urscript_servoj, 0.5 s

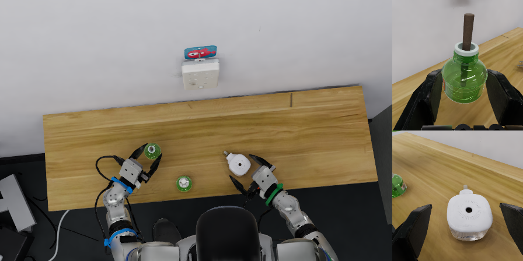R joints -2 -28 31 18 19 -19 19, 245 -69 56, 66 68 -32, 71 -70 -1, 79. L joints -11 26 3 36 -21 -30 -52, 287 182 104, 79 -60 -13, -60 -80 1, 45. Camera 28 64 1481, 22 0 -97, -2 -100 0
servoj([-0.0407, -0.4942, 0.5375, 0.3139, 0.3314, -0.3250, 0.3346]) # right
rq_move(3) # right
servoj([-0.1958, 0.4504, 0.0606, 0.6355, -0.3602, -0.5299, -0.9135]) # left
rq_move(113) # left

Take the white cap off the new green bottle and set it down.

servoj([-0.0625, -0.6636, 0.6721, -0.3668, 0.3315, 0.3167, 0.2202]) # right
rq_move(1) # right
rq_move(255) # left
